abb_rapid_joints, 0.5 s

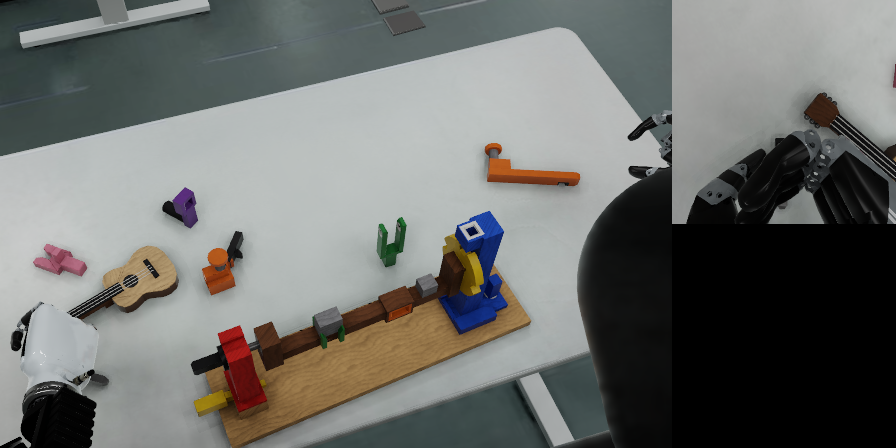R joints 61 -75 -18 95 -24 -33 32, 442 -318 204, 43 90 -7, 89 -41 20, 38, tips -46 120 180, -51 179 197, -52 124 145, -72 130 134, -91 136 124. L joints -49 53 8 -86 135 6 35, 438 409 31, 24 22 -95, 88 -47 11, 35, tips 51 109 186, 55 180 196, 55 125 144, 76 130 135, 96 133 126. Camera -14 172 858, 56 -15 -82, -26 -97 0
T_ROB_R: MoveAbsJ [61.1,-75.0,-17.8,95.4,-24.2,-33.3,32.4], vmax, fine, tool0;
T_ROB_R: g_MoveTo 37.9;
T_ROB_R: Set_thumb [-46.4,120.1,179.5];
T_ROB_R: Set_index [-50.5,179.0,196.6];
T_ROB_R: Set_middle [-52.4,124.5,144.9];
T_ROB_R: Set_ring [-71.6,130.1,133.8];
T_ROB_R: Set_little [-90.9,136.1,123.7];
T_ROB_L: MoveAbsJ [-49.0,52.9,8.0,-85.7,134.8,6.4,35.3], vmax, fine, tool0;
T_ROB_L: g_MoveTo 34.5;
T_ROB_L: Set_thumb [51.4,109.4,185.5];
T_ROB_L: Set_index [54.7,179.9,196.4];
T_ROB_L: Set_middle [55.0,125.0,144.0];
T_ROB_L: Set_ring [75.9,129.7,135.3];
T_ROB_L: Set_little [96.2,133.3,126.4];

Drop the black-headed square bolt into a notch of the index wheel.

T_ROB_R: g_MoveTo 43.3;
T_ROB_R: Set_thumb [-46.4,120.6,179.3];
T_ROB_R: Set_index [-50.6,178.9,196.6];
T_ROB_L: MoveAbsJ [-48.0,50.9,8.2,-82.7,135.0,7.9,35.4], vmax, fine, tool0;
T_ROB_L: g_MoveTo 40.0;
T_ROB_L: Set_index [54.7,179.5,196.4];
